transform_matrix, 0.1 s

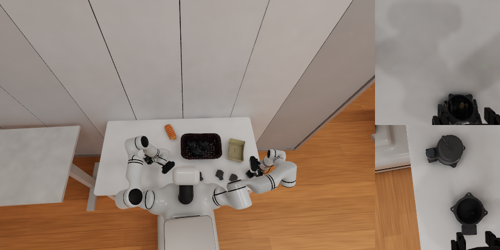R 224 -511 67, 1 0 -100, 100 -10 1, 41. L 357 217 71, 34 32 -88, -67 74 1, 62. Camera -190 -2 1444, 51 -3 -86, -5 -100 0
right matrix: 0.099 0.995 0.007 0.224 0.995 -0.099 0.003 -0.511 0.004 0.006 -1.000 0.067; gripper: 0.041
left matrix: -0.657 -0.673 0.340 0.357 -0.593 0.740 0.318 0.217 -0.466 0.007 -0.885 0.071; gripper: 0.062

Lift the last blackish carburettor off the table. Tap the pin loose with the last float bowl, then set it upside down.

right matrix: 0.098 0.995 0.008 0.223 0.995 -0.098 0.003 -0.511 0.003 0.007 -1.000 0.052; gripper: 0.040
left matrix: -0.655 -0.674 0.340 0.362 -0.594 0.739 0.318 0.222 -0.466 0.006 -0.885 0.059
